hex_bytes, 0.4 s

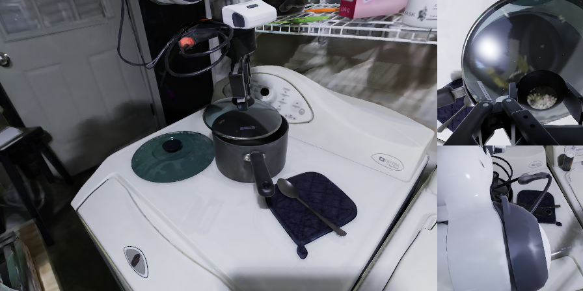R 38 265 561, 8 100 0, 21 -2 98, 54. Camera 439, -5 56 82, 100 8 0

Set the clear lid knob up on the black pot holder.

7FF7FF80A800800800D5B
